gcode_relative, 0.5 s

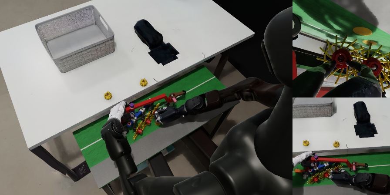R 436 52 -75, 84 29 -45, -45 85 -27, 17, tips 0 91 166, -1 129 182, -14 93 121, -32 100 124, -51 106 119. L 472 157 -29, -7 -69 -72, 99 -11 1, 19, tips -3 104 161, -4 148 168, 12 111 112, 28 109 113, 48 110 110. Camera -14 345 882, 48 -26 -84, -47 -88 0

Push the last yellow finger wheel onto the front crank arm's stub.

T1 G91 G1 X2.5 Y0.5 Z2.1 A-1.1 B0.8 C-4.8 S0.0
T2 G91 G1 X-0.3 Y-0.9 Z-0.3 A0.1 B-0.3 C0.0 S0.0
